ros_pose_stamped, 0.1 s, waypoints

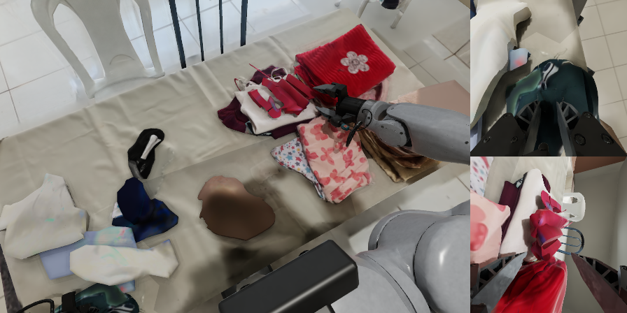R 425 -422 127, 86 29 -43, 40 14 90, 74. L 157 392 44, -4 -26 -97, -99 13 1, 20. Camera 103 31 824, 35 -18 -92, -45 -89 0
right_pose: {position: {x: 0.4250, y: -0.4216, z: 0.1271}, orientation: {x: 0.493, y: 0.686, z: 0.435, w: 0.312}}
right_gripper: {position: 0.0737}
left_pose: {position: {x: 0.1574, y: 0.3919, z: 0.0443}, orientation: {x: 0.653, y: -0.746, z: 0.084, w: 0.102}}
left_gripper: {position: 0.0196}

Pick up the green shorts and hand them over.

right_pose: {position: {x: 0.4250, y: -0.4217, z: 0.1273}, orientation: {x: 0.492, y: 0.688, z: 0.434, w: 0.312}}
right_gripper: {position: 0.0743}
left_pose: {position: {x: 0.1579, y: 0.3918, z: 0.0446}, orientation: {x: 0.648, y: -0.751, z: 0.082, w: 0.100}}
left_gripper: {position: 0.0000}
